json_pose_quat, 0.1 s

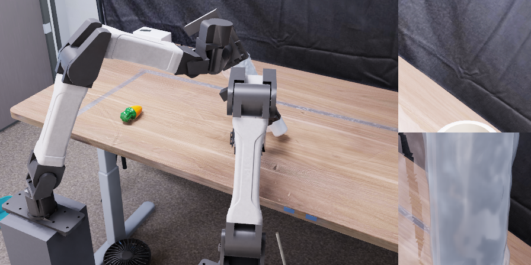R 539 -95 88, 97 22 -3, 21 -82 53, 40. L 529 0 240, 97 22 -11, 25 -81 53, 40. Camera -655 -500 796, 75 39 -53, 46 -89 0
{"right": {"position": [0.539, -0.095, 0.088], "rotation": [0.115, 0.664, 0.276, 0.685], "gripper": 0.040}, "left": {"position": [0.529, 0.000, 0.240], "rotation": [0.111, 0.686, 0.286, 0.659], "gripper": 0.040}}

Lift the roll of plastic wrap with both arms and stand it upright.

{"right": {"position": [0.545, -0.115, 0.114], "rotation": [0.136, 0.648, 0.150, 0.734], "gripper": 0.029}, "left": {"position": [0.536, -0.045, 0.284], "rotation": [0.121, 0.671, 0.172, 0.711], "gripper": 0.029}}
